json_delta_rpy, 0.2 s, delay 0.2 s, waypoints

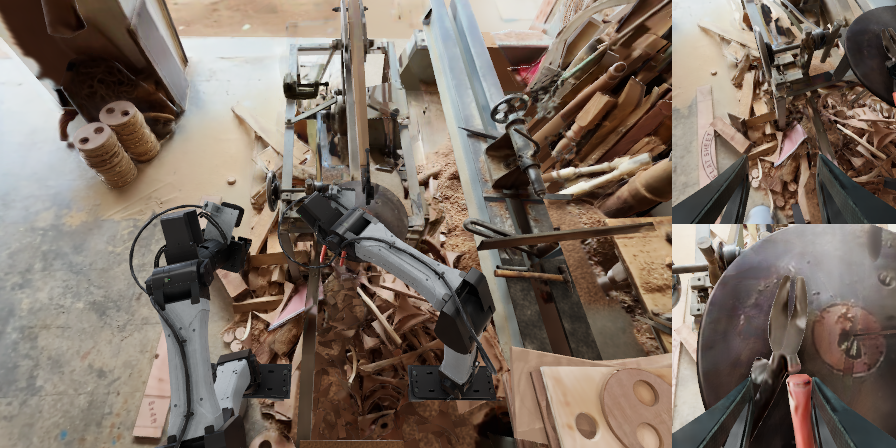R 344 29 143, 59 -3 -81, -6 -100 0, 41. L 259 258 228, 67 -19 -72, -26 -97 1, 50. Camera -89 41 923, 49 0 -87, 1 -100 1

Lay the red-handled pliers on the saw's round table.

{"right": {"position": {"x": 10.7, "y": 0.8, "z": -12.3}, "rotation": {"roll": -0.6, "pitch": 1.9, "yaw": 1.6}, "grip": 0.00}, "left": {"position": {"x": -0.2, "y": 0.0, "z": -0.1}, "rotation": {"roll": -0.1, "pitch": 0.0, "yaw": -0.1}, "grip": 0.51}}
